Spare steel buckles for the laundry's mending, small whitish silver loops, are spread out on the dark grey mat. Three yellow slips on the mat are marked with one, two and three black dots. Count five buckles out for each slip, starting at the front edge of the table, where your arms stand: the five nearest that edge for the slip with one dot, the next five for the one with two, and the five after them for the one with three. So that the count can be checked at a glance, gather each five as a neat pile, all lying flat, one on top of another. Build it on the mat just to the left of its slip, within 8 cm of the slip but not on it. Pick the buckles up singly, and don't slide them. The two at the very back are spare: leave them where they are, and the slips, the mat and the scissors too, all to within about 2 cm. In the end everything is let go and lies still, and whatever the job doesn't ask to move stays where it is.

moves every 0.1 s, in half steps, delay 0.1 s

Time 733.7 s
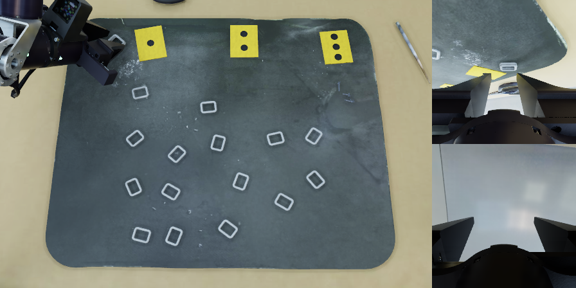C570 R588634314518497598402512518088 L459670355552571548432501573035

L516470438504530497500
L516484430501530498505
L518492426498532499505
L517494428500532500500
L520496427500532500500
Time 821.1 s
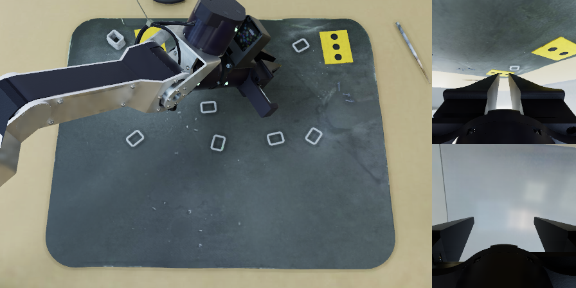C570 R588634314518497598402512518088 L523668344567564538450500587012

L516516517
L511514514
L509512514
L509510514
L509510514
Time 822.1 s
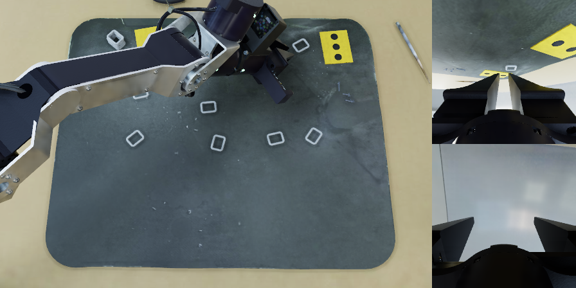C570 R588634314518497598402512518088 L527670349567564538450500587012

L499504502
L500504500
L497504501
hold
hold
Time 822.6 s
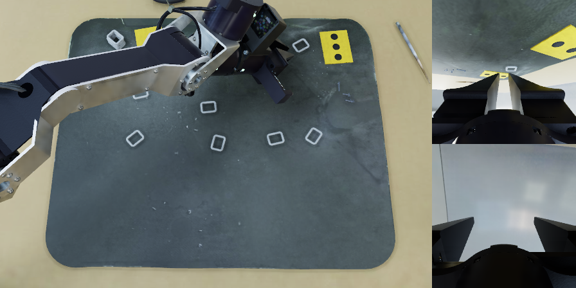C570 R588634314518497598402512518088 L527670349567564537451501587012

hold
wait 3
L485496481500484500511
L471490460500470500511
L466482444502466501518
L469476437503466499513
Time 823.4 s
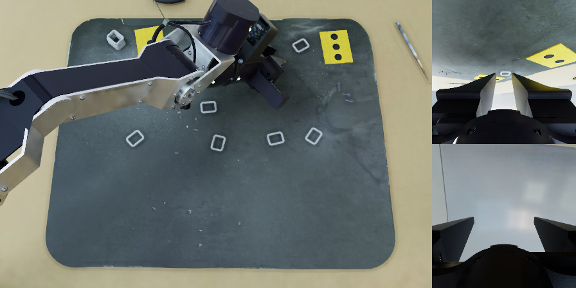C570 R588634314518497598402512518088 L522671345559566548437501577028

L468476441504464497507
L467480442504466497500
L468484441503466499500
L465486441503466499500
L466490440503466499500
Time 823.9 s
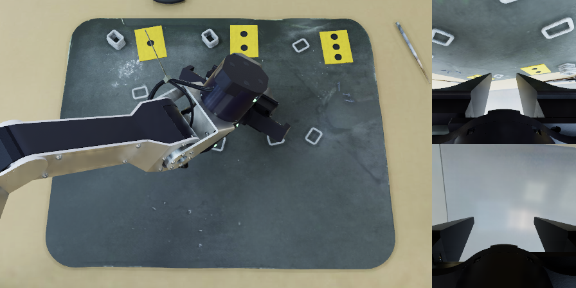C570 R588634314518497598402512518088 L514668334542565564416500555035

L466494440500466500500
L468496441500466500500
L468496445502468501500
L481496463502482501500
L484500469
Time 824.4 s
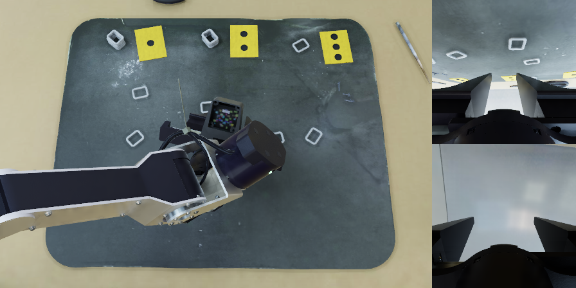C570 R588634314518497598402512518088 L505669320520565573404500527035

L482502470
L478502473
L484500474
L488498480
L490498484
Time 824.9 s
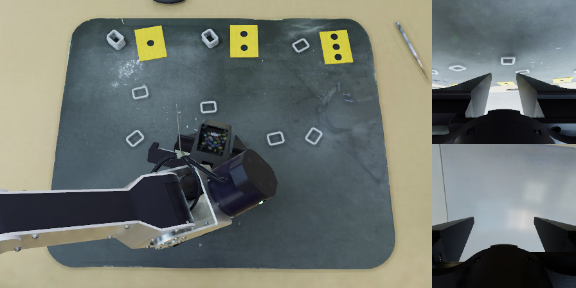C570 R588634314518497598402512518088 L501671314519566573404499526035

L491496486
L491496486
L493496487
L493496487
L495494493
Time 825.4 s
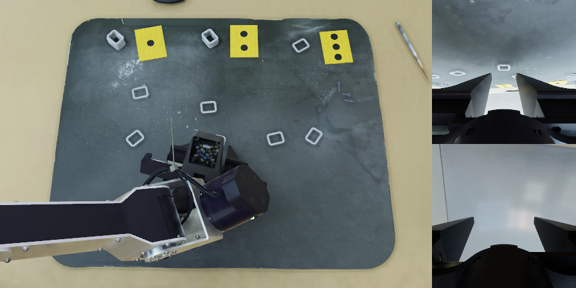C570 R588634314518497598402512518088 L499672311519566573404499526035

L497494496
L500494500
L500494500
L500494500
L502494501
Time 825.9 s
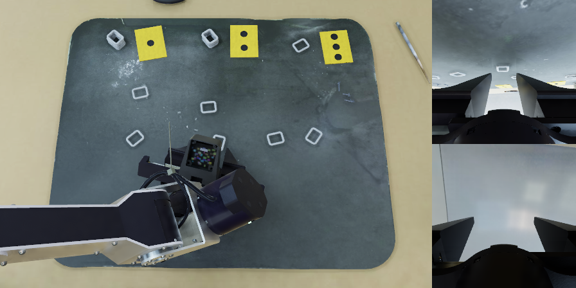C570 R588634314518497598402512518088 L498672311519565573403499526035

L503494499
L501496498
hold
hold
hold
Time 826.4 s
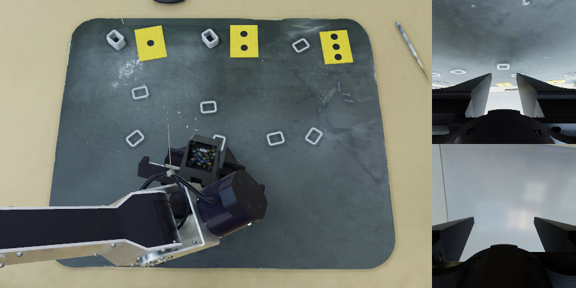C570 R588634314518497598402512518088 L498671311520565574403500526035

hold
L502512517
L503524533
L501532530
L496534516
L500522504499500502477
L500512500499502502477
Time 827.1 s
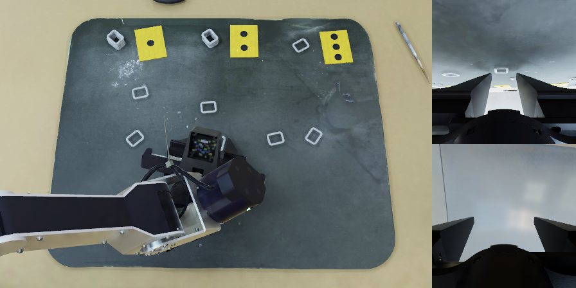C570 R588634314518497598402512518088 L499674316520563575403501525025

L500506500499502502488
L498506499
L498494499
L498480499
L509464509497516501500
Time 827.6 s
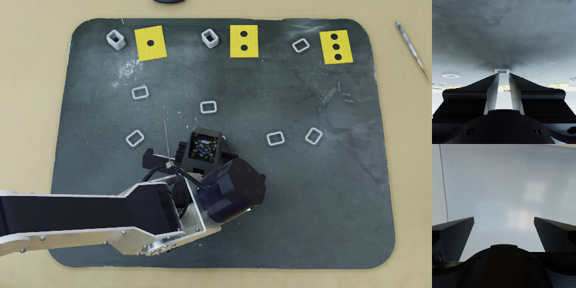C570 R588634314518497598402512518088 L498674315519564575403499525013

L522450523498532499500
L528454541500534496500
L533464550501532494500
L536478552500532496500
L539486556502534496500
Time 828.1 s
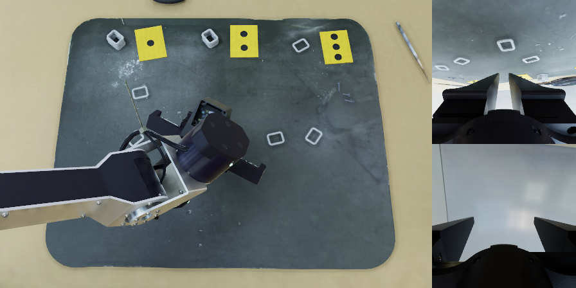C570 R588634314518497598402512518088 L506666322541565564416499555013

L539498556501534498500
L536504557498534499500
L536506557498534499500
L535508559500532500500
L536514557500534500500
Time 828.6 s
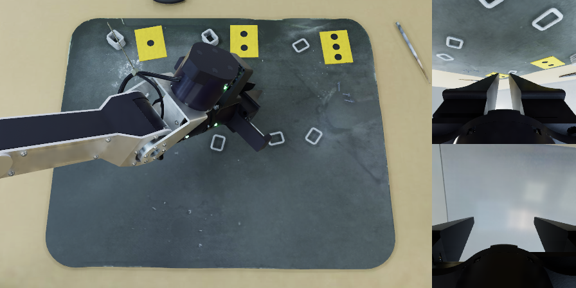C570 R588634314518497598402512518088 L515666333559564549436500577013

L535518554499534502500
L518514539499518502500
L516514535
L521514529
L526514529
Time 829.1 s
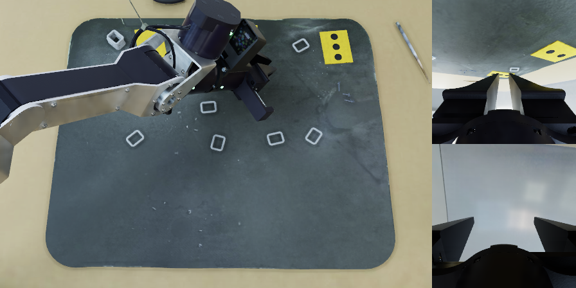C570 R588634314518497598402512518088 L521668343566564538450500587013

L522514523
L516512517
L512510515
L511508514
L511506514
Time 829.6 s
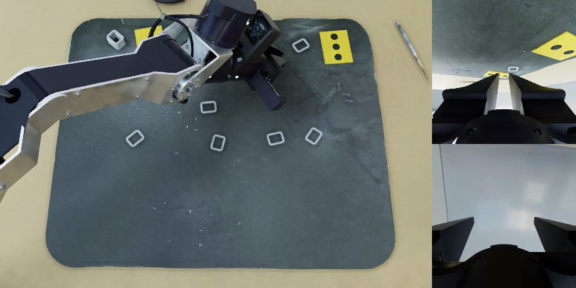C570 R588634314518497598402512518088 L526670347567564538451500587013

L509506514
L509506514
L506506510
L502506505
hold
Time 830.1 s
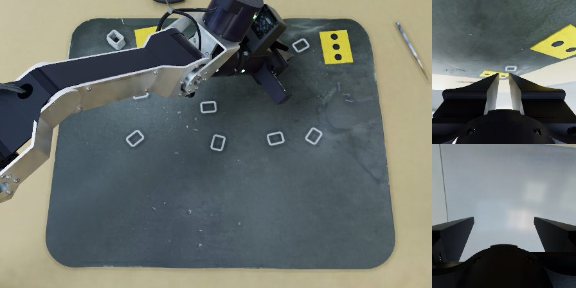C570 R588634314518497598402512518088 L527670349567564538451500587013

hold
hold
hold
hold
hold
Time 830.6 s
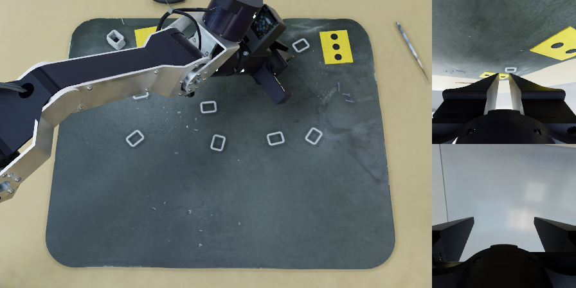C570 R588634314518497598402512518088 L527671350567564537451500587013

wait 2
L485494481500484500511
L471488460498470499511
L467482442500464500517
L469478437503466499512
L467478438503466499507
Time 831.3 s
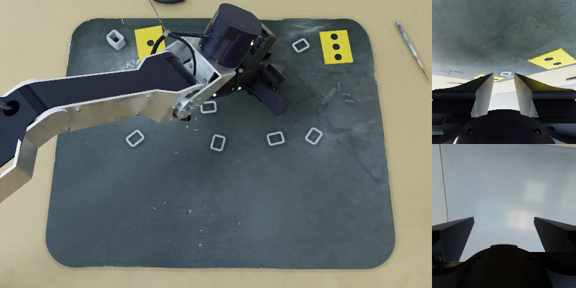C570 R588634314518497598402512518088 L521670343555565552431500572033

L463482441503466499500
L465486441503466499500
L466488440501466498500
L466492440501466498500
L463494441502464501500
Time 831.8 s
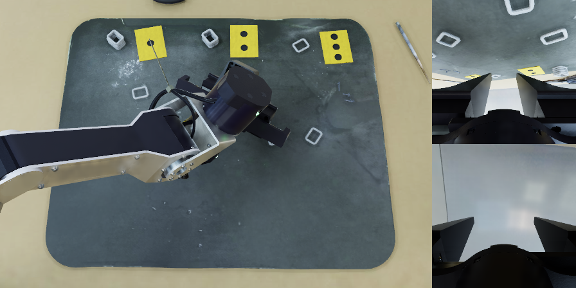C570 R588634314518497598402512518088 L511668330536565568411501546035

L463498441502466501500
L467500442502468501500
L481500463502482501500
L485502468
L480502469
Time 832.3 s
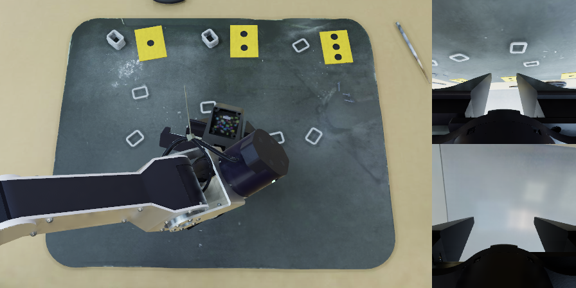C570 R588634314518497598402512518088 L505669320520565574404500526035

L474504471
L482502473
L486500479
L489498483
L491498486
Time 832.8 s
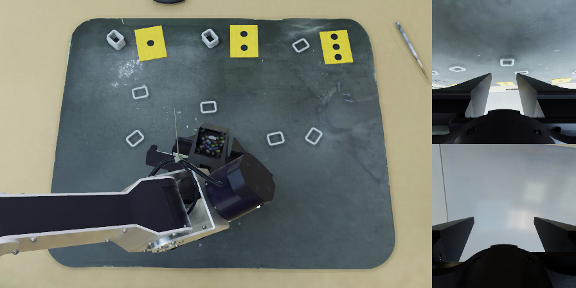C570 R588634314518497598402512518088 L500671314519565573403499526035

L491498486
L491498486
L489498486
L493496492
L497496496
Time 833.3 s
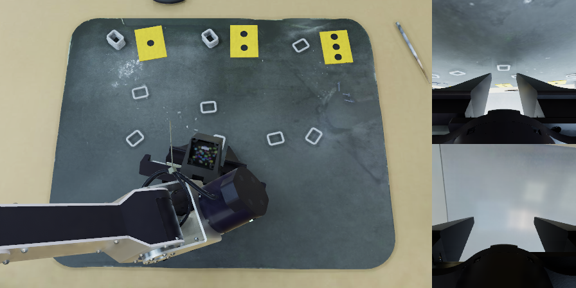C570 R588634314518497598402512518088 L498672311519565573403499526035

L500494500
L500494500
L498496499
L498494499
L501496498
hold
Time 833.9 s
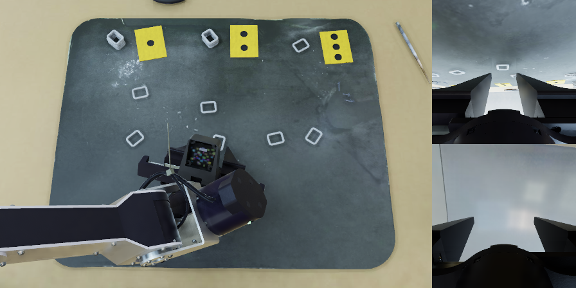C570 R588634314518497598402512518088 L498671311520564574403500526035

hold
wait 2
L500506509
L501512516
L500516518
L496520516
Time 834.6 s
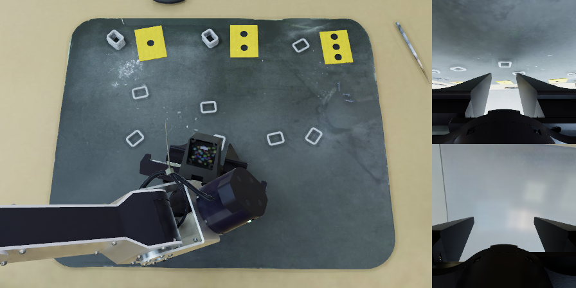C570 R588634314518497598402512518088 L499671313521563575403501526035

L498518513
L500514509
L501516507
L500520504
L500520504
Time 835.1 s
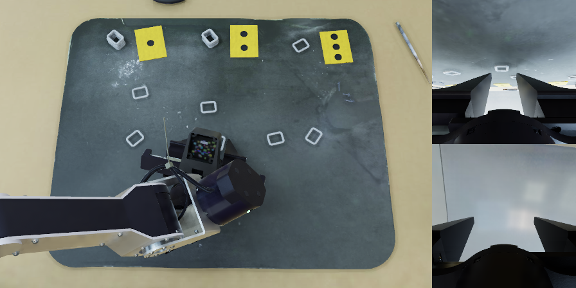C570 R588634314518497598402512518088 L499673315520563575403501525035

L498514504
L497510501
L498508499
L498508499
L498508499
L499506502
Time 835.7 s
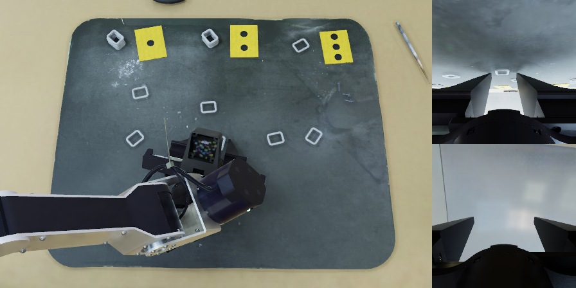C570 R588634314518497598402512518088 L499675315520563575403501525035

hold
hold
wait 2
L500504500
L500508500
L500508500
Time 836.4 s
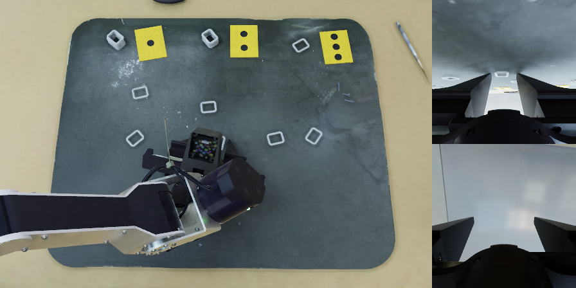C570 R588634314518497598402512518088 L499675316520563575403501526035

L498508499
L496508498
L496508498
L496508498
L498508499
L496508498
L496508498
L498508499
L496508498
L496508498
L498508499
L498508499
L498504499499498502477
L498502499499498502477
L502502496497500501487
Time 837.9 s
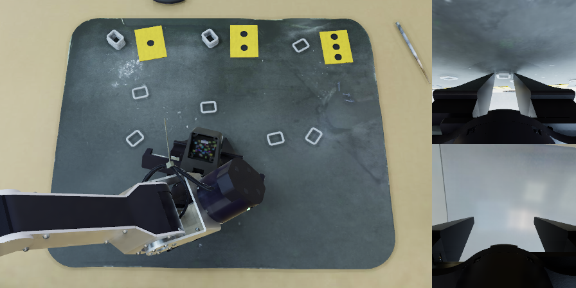C570 R588634314518497598402512518088 L499675316519563575403500525022

L502500496497500501494
L502500496497500501494
L502502496497502501494
L500502496497502501504
L500502496
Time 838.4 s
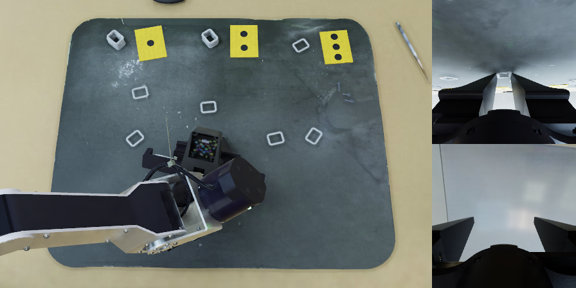C570 R588634314518497598402512518088 L499675316519563575403500525019

hold
hold
hold
L501486498
L500474500
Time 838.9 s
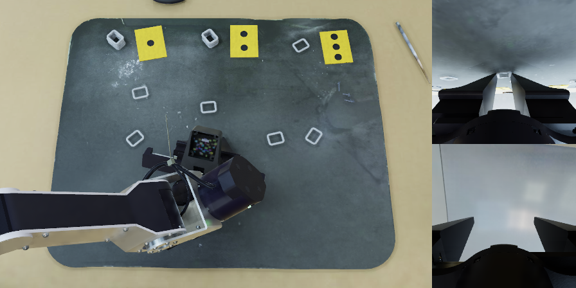C570 R588634314518497598402512518088 L499675316519565574403500525019

L510458512503514499500
L520446526504528497500
L529448544504532493500
L531460554504530493500
L533474558505530496500
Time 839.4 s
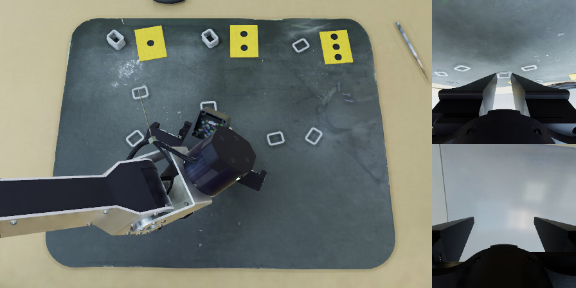C570 R588634314518497598402512518088 L504669320536567565413499550019

L534480560505532496500
L532492559504532497500
L531496561504530497500
L534500560504530497500
L534502560503530499500
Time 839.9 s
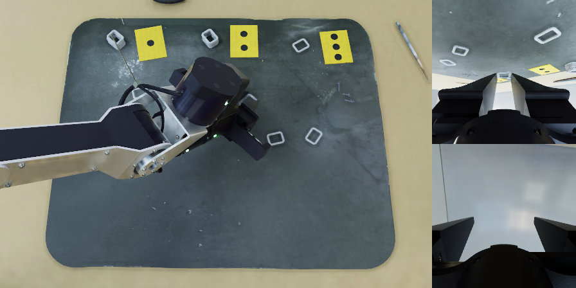C570 R588634314518497598402512518088 L514667331557565549435501576019

L533506562503530499500
L531510561503530499500
L517510545502516501500
L514512539
L520508535
